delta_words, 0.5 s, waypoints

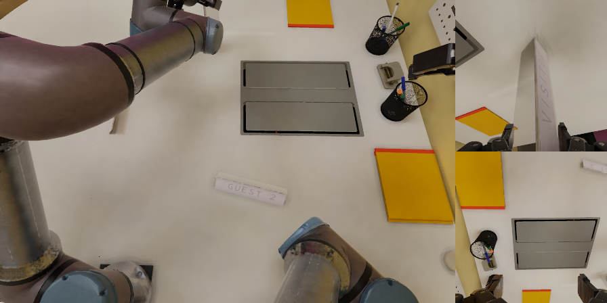R 341 353 289, -2 89 46, -100 -4 2, 88. L -62 570 750, 40 72 57, -83 2 56, 55. Camera 765, -1 92 39, 100 1 0

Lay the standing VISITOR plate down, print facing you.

L left 24 up 10 away 2 tipnear 24 ccw 26 tipright 12 close 20
